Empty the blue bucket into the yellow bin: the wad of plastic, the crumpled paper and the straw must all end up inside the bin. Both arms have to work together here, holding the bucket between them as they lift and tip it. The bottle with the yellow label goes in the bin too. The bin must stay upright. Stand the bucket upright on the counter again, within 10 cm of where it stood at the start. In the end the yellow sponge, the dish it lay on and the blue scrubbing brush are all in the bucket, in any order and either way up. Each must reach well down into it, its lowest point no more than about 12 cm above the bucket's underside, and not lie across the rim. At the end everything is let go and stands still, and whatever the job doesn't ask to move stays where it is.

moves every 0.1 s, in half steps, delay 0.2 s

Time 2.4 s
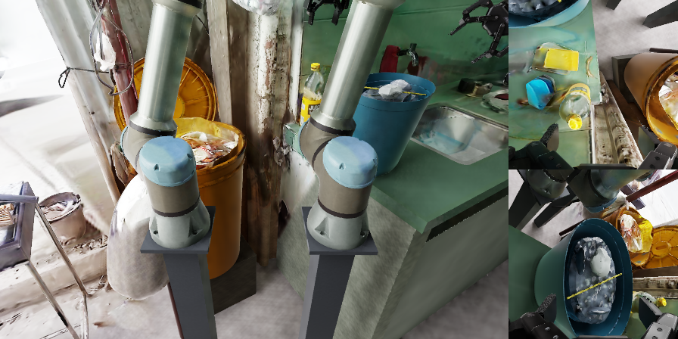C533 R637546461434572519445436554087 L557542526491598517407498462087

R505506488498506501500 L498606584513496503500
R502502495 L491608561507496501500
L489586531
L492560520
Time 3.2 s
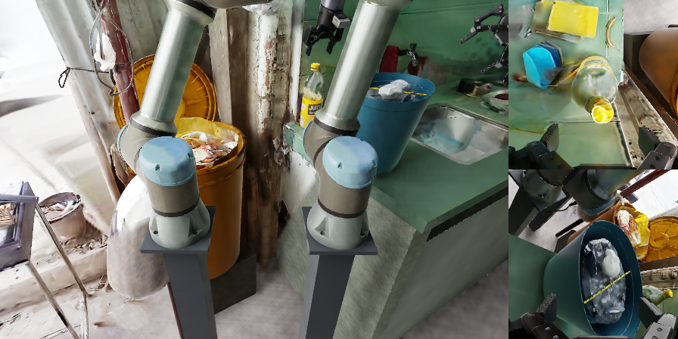C533 R640549456433571523452436560087 L559569547488596527409500459087

hold
L500508496500500500489
L498516492500500500489
L497532486498500501478
L499540485500500500489
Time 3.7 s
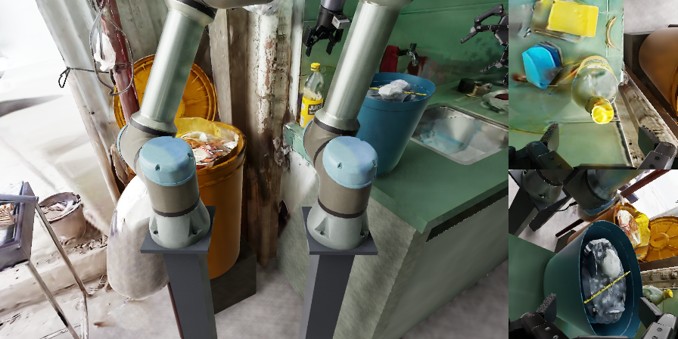C533 R640549456434571523452436560087 L559570546488596527409500459081

L496548493500500500490
L496548505
L494538510
L496532509
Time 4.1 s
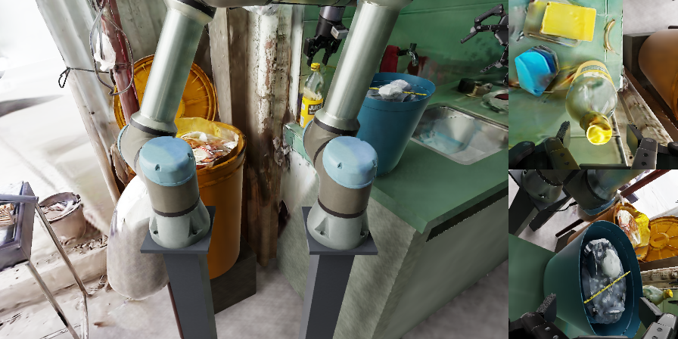C533 R640549456434571523452436560087 L559578545488596527409500459065

L497520504
L499514503
L500506500500500500460
L500504500500500500460
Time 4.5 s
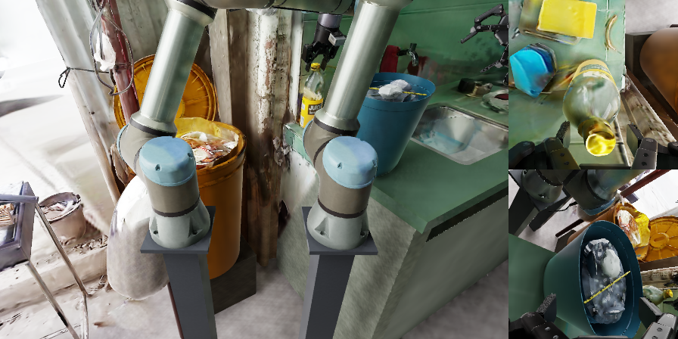C533 R640549456434571523452436560087 L558582546488596527409500459065

L499502498500500500460
L497502499500500500460
L497502499498500501460
L497502499498500501460
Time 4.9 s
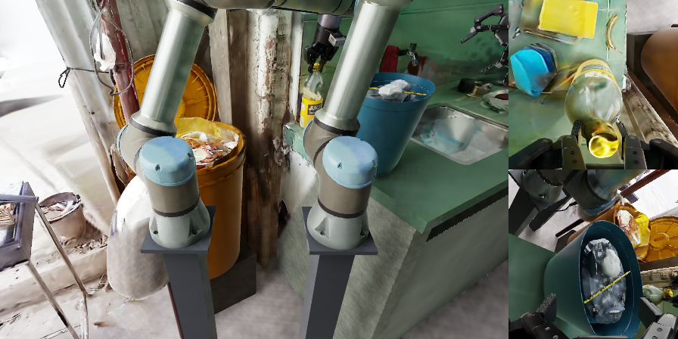C533 R640549456434571523452436560087 L558583546488596527409501459040

L497502499498500501460
hold
hold
hold
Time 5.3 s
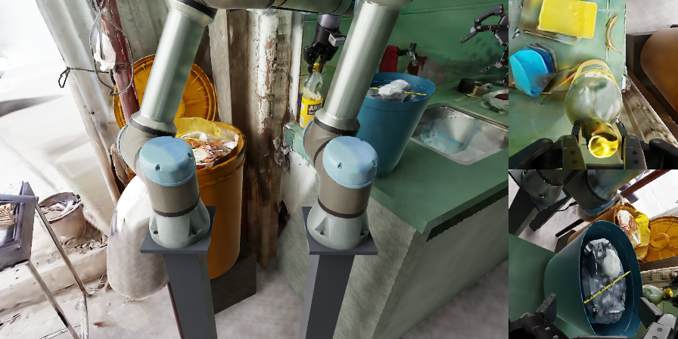C533 R640549456434571523452436560087 L558583546488596527409500459039

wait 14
L498498496
L499494494
L501478488
L504464482
L501438466502502499490
L497422454504504495463
L464438429509510491463
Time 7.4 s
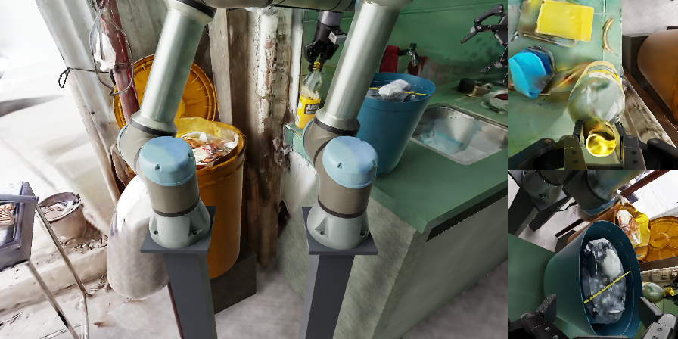C533 R640549456434571523452436560087 L558580544487596526409499459037

L435464412512514487463
L401494403512516489490
L394500411512514489490
L378510423507514492490
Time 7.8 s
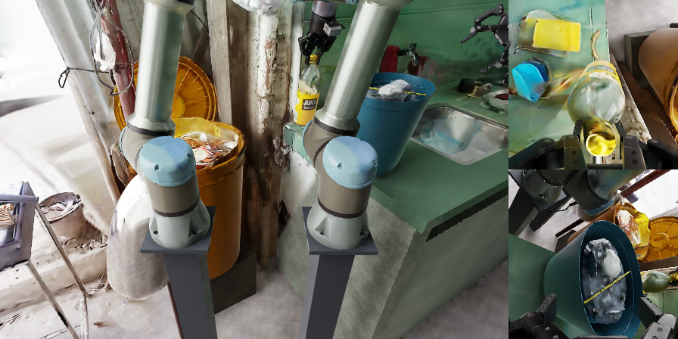C533 R640549456434571523452436560087 L550571531494595531406505465036

L375512431505514493490
L365510448501514497490
L363510456500512500490
L357506475496512502490
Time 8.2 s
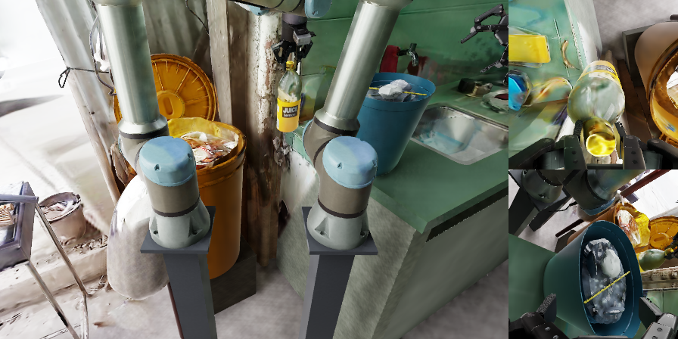C533 R640549456434571523452436560087 L528574517501594535404511474036

L356506482496510505490
L353498499494510505490
L353496503492510506490
L353492515492510506490
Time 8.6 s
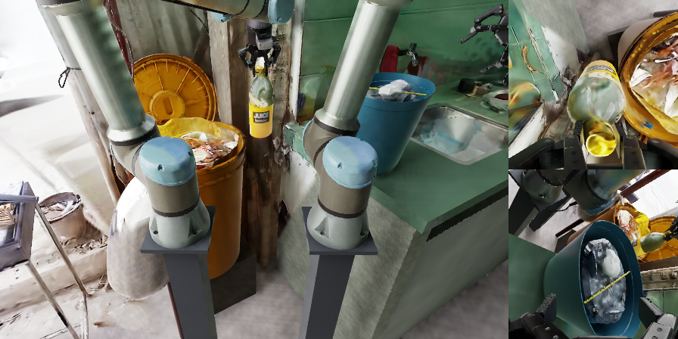C533 R640549456434571523452436560087 L502576512501594533402508481036

L353492519491508509490
L354488527493508508490
L357484533492508506490
L356486535496510505490
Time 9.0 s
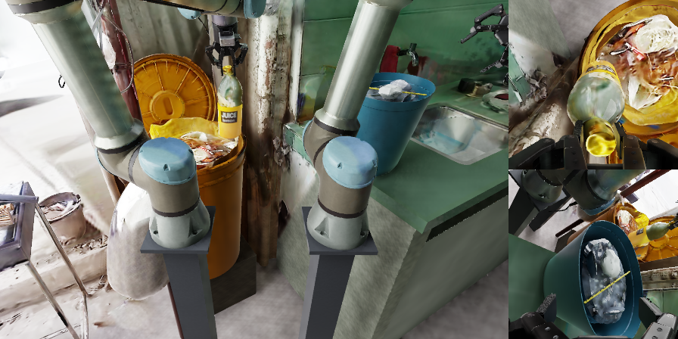C533 R640549456434571523452436560087 L475575514498596528401502486036

L356486540496508505490
L356490540499510503490
L357490542501508502490
L357500537504510500490
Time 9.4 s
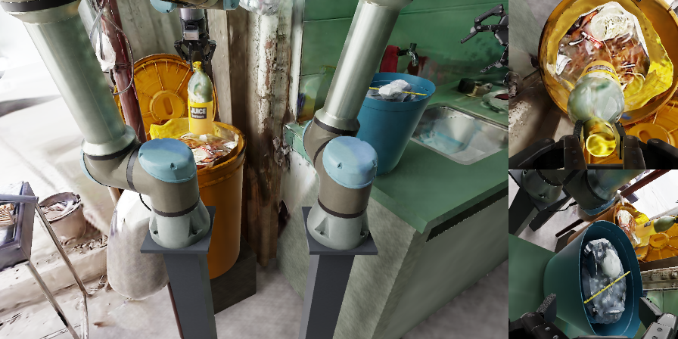C533 R640549456434571523452436560087 L449574520496597524400498492036

L358504539506510499490
L383542531507512496490
L406574523509512495490
L454618510507508496490
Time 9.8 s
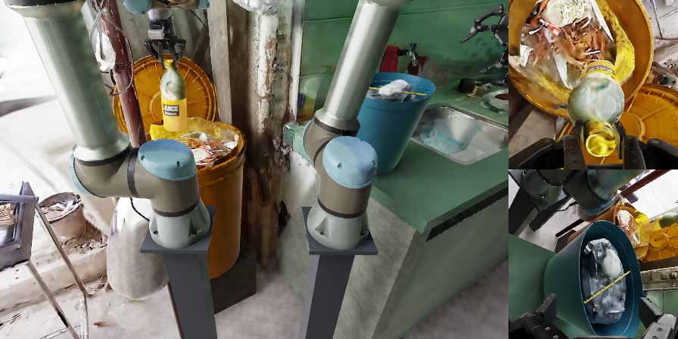C533 R640549456434571523452436560087 L423575527498597526400498498036

L480634506
L503644501
L501642502
L501624502
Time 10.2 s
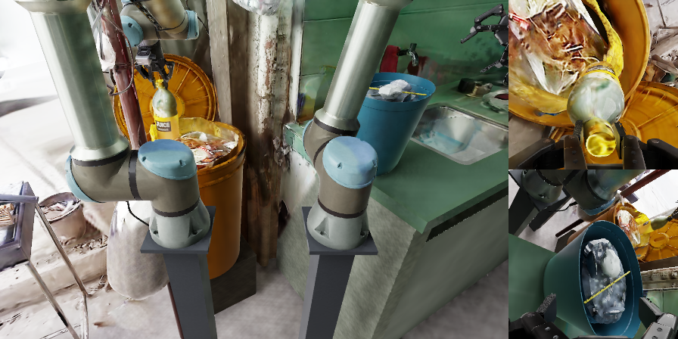C533 R640549456434571523452436560087 L414596529501596529400500502036

L501606502
L499578503
L499568503
L500546504
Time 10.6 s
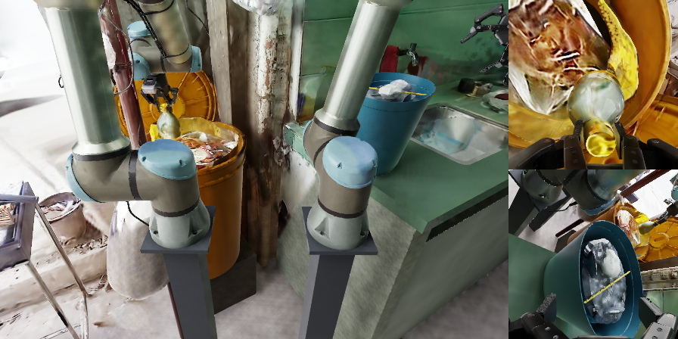C533 R640549456434571523452436560087 L414618529501596529400500502036

L501536502
L502520504
L501514502
L502504504
